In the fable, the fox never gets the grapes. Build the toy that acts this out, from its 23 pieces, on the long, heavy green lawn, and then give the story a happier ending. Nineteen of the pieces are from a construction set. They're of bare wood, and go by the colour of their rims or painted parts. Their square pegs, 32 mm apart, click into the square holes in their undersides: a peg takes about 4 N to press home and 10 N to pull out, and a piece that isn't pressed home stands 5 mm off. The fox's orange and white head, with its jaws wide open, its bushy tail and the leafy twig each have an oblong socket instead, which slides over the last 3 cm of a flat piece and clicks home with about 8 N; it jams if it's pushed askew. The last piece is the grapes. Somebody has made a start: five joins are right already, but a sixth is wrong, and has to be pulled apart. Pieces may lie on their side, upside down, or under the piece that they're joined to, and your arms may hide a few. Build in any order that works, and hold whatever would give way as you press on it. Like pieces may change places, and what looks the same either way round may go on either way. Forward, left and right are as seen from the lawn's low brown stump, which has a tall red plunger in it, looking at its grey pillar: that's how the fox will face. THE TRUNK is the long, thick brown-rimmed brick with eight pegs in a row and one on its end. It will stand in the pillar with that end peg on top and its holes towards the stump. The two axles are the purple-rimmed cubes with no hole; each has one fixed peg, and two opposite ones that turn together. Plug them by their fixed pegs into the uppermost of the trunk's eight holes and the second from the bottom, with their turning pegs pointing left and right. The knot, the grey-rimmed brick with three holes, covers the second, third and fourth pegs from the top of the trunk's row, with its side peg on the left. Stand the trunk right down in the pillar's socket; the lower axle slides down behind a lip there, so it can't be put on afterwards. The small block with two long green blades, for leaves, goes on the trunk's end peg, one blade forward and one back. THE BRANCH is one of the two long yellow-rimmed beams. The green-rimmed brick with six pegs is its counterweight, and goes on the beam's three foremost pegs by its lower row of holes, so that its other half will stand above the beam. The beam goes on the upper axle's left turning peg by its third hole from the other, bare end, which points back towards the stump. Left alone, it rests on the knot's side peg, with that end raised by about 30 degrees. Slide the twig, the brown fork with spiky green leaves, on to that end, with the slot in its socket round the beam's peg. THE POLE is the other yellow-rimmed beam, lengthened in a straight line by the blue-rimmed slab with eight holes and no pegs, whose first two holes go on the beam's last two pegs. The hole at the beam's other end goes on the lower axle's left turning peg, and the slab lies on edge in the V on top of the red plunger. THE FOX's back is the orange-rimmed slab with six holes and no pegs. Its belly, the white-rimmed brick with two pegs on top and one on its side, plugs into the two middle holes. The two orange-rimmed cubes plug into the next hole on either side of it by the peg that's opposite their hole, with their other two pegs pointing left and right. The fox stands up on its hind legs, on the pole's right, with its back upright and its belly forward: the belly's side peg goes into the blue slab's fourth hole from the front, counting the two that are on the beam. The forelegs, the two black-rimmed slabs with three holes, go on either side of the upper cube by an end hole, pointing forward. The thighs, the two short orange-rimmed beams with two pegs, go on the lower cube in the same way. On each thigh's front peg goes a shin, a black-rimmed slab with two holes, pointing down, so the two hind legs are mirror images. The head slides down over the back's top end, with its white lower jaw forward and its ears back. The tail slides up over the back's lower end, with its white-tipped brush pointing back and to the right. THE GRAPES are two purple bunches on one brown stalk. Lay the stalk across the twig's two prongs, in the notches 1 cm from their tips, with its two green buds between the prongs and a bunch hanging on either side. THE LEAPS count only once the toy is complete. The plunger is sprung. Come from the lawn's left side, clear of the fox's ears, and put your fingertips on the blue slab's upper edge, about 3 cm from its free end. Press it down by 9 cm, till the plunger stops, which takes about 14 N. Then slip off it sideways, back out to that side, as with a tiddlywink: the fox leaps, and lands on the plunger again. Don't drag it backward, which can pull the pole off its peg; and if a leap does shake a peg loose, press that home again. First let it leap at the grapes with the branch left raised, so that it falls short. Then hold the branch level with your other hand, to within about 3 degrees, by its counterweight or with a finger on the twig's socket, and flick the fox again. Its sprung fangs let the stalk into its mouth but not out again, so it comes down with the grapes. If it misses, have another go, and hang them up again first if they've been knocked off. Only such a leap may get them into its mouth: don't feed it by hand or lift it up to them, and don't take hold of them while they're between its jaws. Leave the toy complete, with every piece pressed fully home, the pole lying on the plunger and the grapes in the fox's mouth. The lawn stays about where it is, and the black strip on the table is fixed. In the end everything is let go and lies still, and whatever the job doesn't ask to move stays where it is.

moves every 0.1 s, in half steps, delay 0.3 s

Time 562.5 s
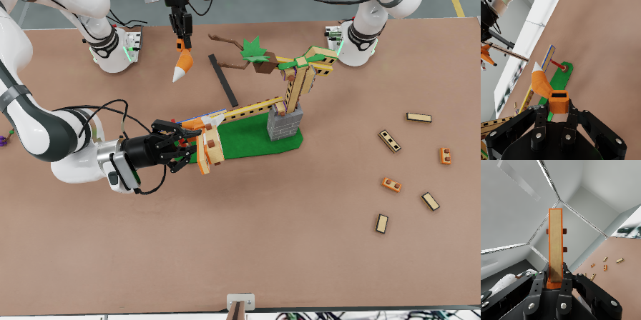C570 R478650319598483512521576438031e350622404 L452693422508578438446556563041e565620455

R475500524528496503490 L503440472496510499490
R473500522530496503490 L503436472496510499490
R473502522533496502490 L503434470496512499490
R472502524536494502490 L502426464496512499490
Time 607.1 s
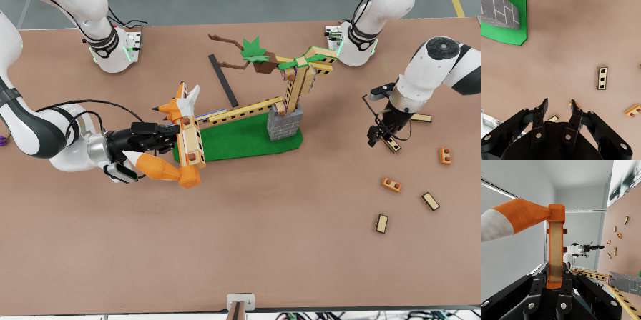C570 R465656325596475507526596495031e343617410 L614724349498598478591510539055e676616456

L544522521512504501500
L528512513508506503500
L529516514508504503500
L531522516509504504500
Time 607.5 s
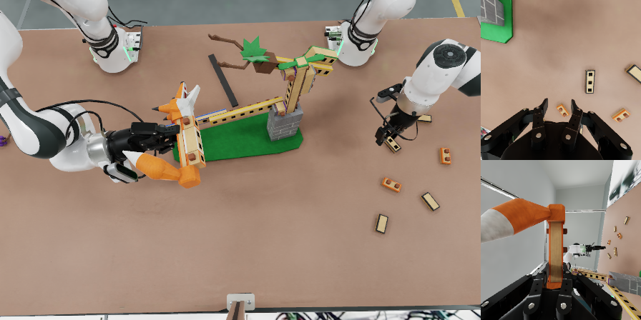C570 R465656325596475507526596495031e343617410 L622729352501599484590506543055e677616458

L541534518510502503500
L527522510506506505500
L530524510506506505500
L531528508505504504500
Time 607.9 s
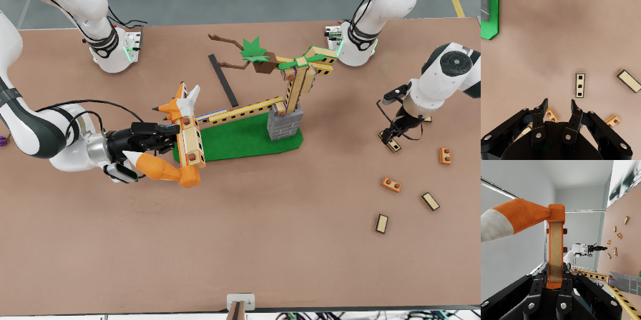C570 R465656325596475507526596495031e343617410 L631736357503600491587502548055e678617459

L533532509505504504500
L523524502502506504500
L514522495500508503500
L505518486499510504500
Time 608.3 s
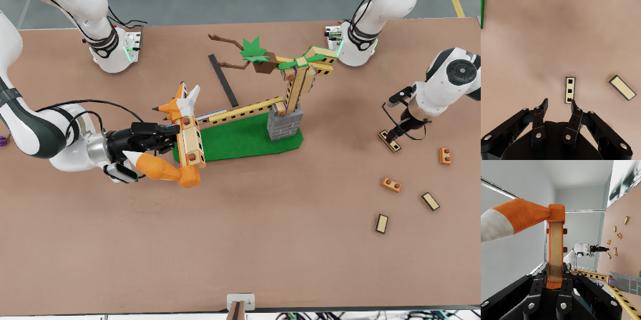C570 R465656325596475507526596495031e343617410 L639743362502600497585499553055e679619460

L499518482496512505500
L492516477496512505500
L489508472495512506500
L486504469494512505500
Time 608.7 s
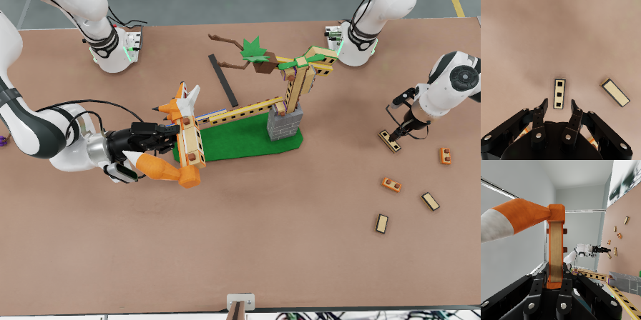C570 R465656325596475507526596495031e343617410 L645749366503600502583497556055e681620460

L483502465494512505500
L482504464494512505500
L481506466494512505500
L479506464494512505500
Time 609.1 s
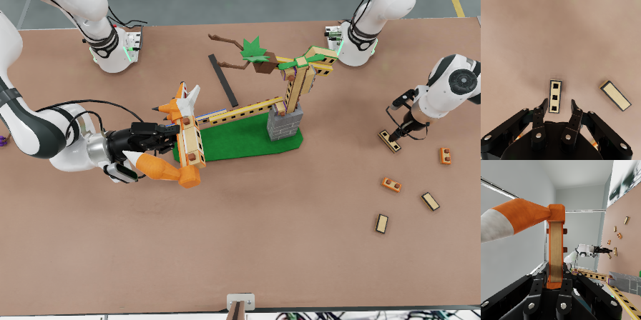C570 R465656325596475507526596495031e343617410 L646753368503600503583496556055e681621458

L477500463492512507500
L477494463492510507500
L476490462491510506500
L476488462491510506500
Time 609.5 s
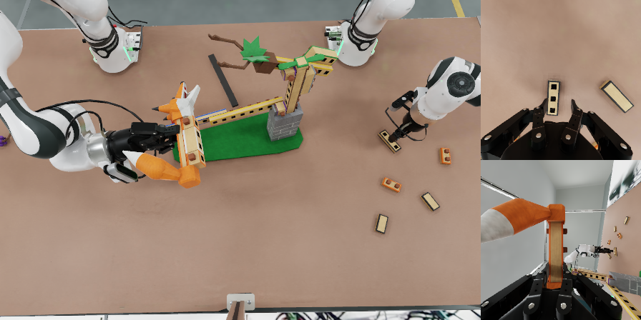C570 R465656325596475507526596495031e343617410 L647755368503600504583495556055e681621457

L475488464492510507500
L475488466492510507500
L475488466492510507500
L475488466492510507500
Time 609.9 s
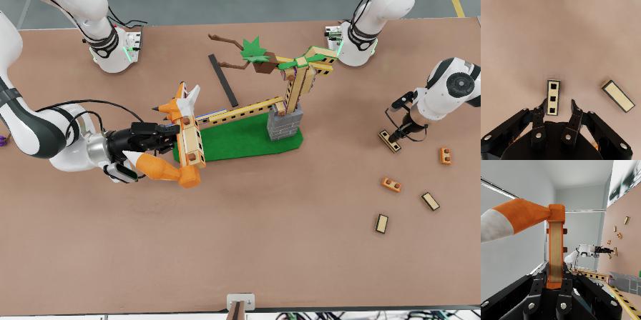C570 R465656325596475507526596495031e343617410 L647756368503600503583496555055e681621457

L475488466492510507500
L475488466492510507500
L477490470494510505500
L484492478496508505500
L488494486499506504500
L493496492
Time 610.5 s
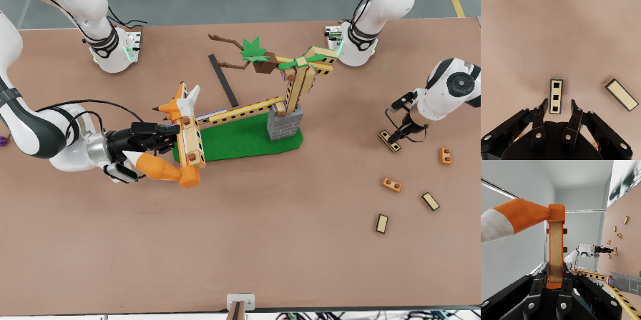C570 R465656325596475507526596495031e343617410 L646755366502600501584498554055e681621456

L494498495
L492498497
L491498498
L493498500
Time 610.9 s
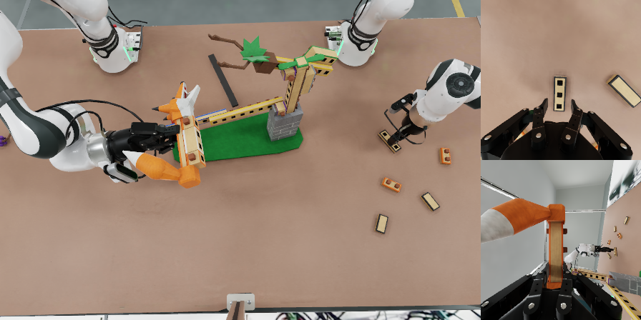C570 R465656325596475507526596495031e343617410 L645754364502600500585498553055e681622455

L493498500
L493498500
L493498500
L493498500
L494498498
L496498499
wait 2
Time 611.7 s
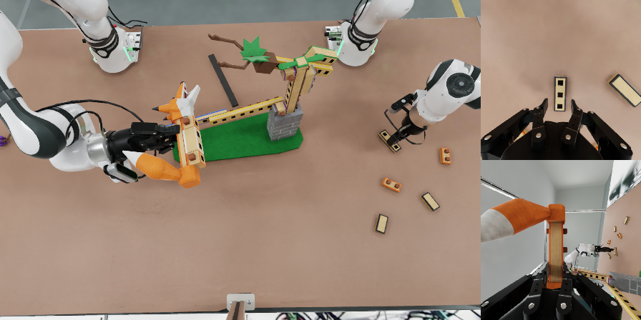C570 R465656325596475507526596495031e343617410 L645755363501600500585499552055e682622455

L501498506
L501498506
L501498506
L502508507
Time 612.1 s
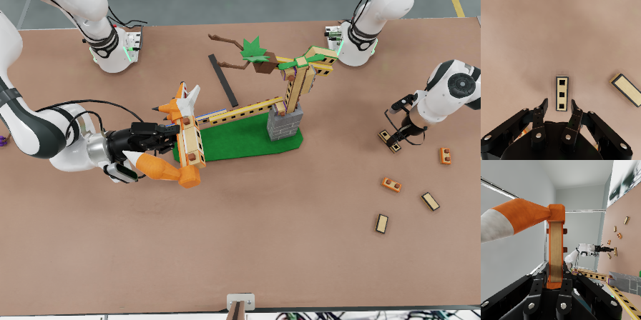C570 R465656325596475507526596495031e343617410 L644755363500600500586500552055e682623455

L504518511
L504518511
L503524510504500501500
L499526504
L499528502
L500526497
L501526496
L502524494
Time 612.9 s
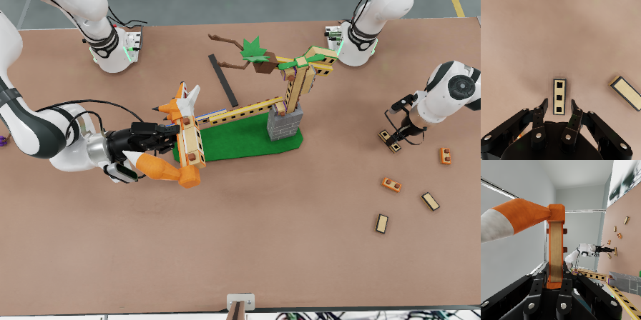C570 R465656325596475507526596495031e343617410 L645757365499600502585500552055e683624455

L502520494
L502514494
L500510493
L502508494
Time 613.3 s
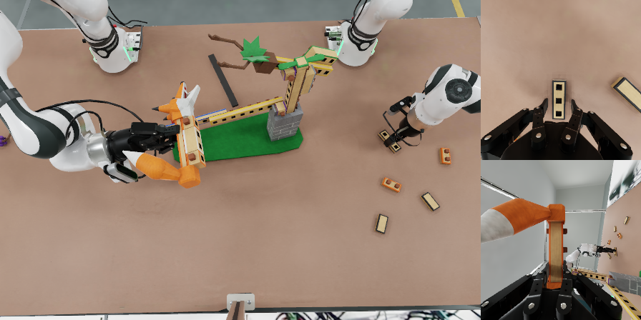C570 R465656325596475507526596495031e343617410 L644760365499600503586500551055e684626453

L503506492
L503506492
L502506494
L500506493
L500506493
L500506493
L502506494
L502506494
L501506496
L499504494
